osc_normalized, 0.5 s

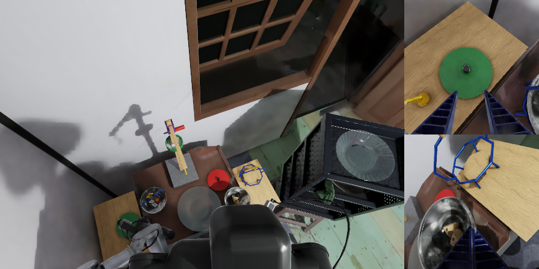R 281 -168 102, 77 13 -63, -34 -74 -57, 4. L 201 405 88, 31 58 -75, 90 -43 5, 42. Camera 48 59 1342, 46 -1 -89, -4 -100 -1

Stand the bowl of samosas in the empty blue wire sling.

[-0.002, 0.000, -0.001, 0.000, 0.000, 0.000, 1.00, -0.024, 0.055, -0.067, 0.086, 0.022, 0.007, 0.19]
